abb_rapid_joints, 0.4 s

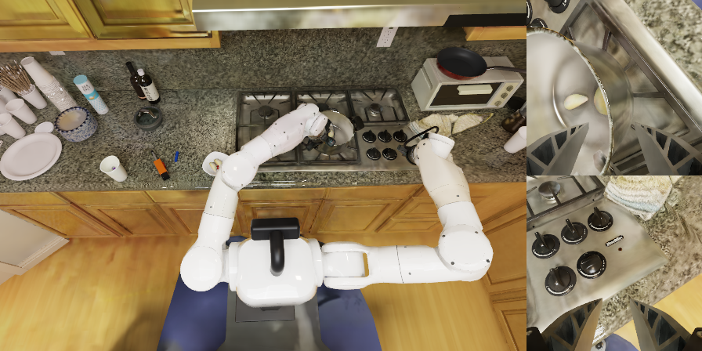R joints 100 -27 -105 -94 145 43 -37, 446 -563 164, 51 -28 -81, -49 -87 -1, 28. L joints -19 -105 18 -42 -30 11 -63, 555 -217 131, 33 -30 -90, -67 60 -44, 43. Camera -160 18 1092, 49 1 -87, 0 -100 -2
T_ROB_R: MoveAbsJ [100.0,-27.0,-104.7,-93.8,145.4,43.0,-36.5], vmax, fine, tool0;
T_ROB_R: g_MoveTo 28.0;
T_ROB_L: MoveAbsJ [-19.3,-105.0,17.7,-42.1,-30.2,10.6,-62.6], vmax, fine, tool0;
T_ROB_L: g_MoveTo 42.9;

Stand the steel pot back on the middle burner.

T_ROB_R: g_MoveTo 28.9;
T_ROB_L: MoveAbsJ [-24.4,-90.2,11.0,-64.0,-27.2,18.7,-64.2], vmax, fine, tool0;
T_ROB_L: g_MoveTo 43.6;
